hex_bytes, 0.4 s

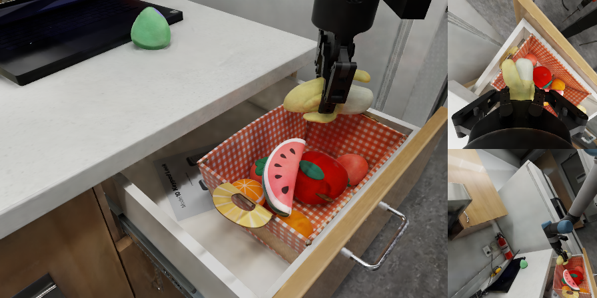R 147 259 422, 0 100 0, -8 0 -100, 39. Camera 442, 0 65 76, 100 1 0

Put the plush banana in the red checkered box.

8057FCA8A800800800FFC
